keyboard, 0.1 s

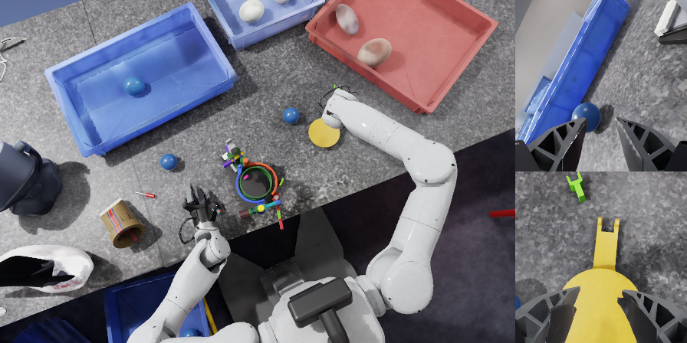R 279 1161 491, 14 95 28, 86 2 -51, 42. L -226 1183 239, -32 29 90, 57 82 -6, 27. Camera 1257, 0 97 24, 100 0 0

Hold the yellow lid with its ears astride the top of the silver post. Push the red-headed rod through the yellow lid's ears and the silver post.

R> d2 f4 w3 e1 x1 L> a2 f1 q1 l1 x1
